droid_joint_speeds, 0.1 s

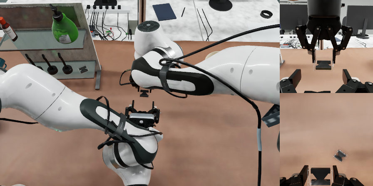R joints 53 30 -7 -90 6 120 48, 467 -16 185, -1 1 -100, -7 -100 -1, 52. L joints -21 45 -57 -123 123 83 -140, 398 -10 194, 98 -6 -20, -6 -100 2, 85. Camera 14 2 887, 53 0 -85, 2 -100 1

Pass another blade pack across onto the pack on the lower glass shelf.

[0.00, -0.01, 0.00, -0.02, 0.00, 0.01, 0.00, 0.87, 0.00, 0.00, 0.01, 0.01, 0.00, 0.03, 0.00, 0.06]
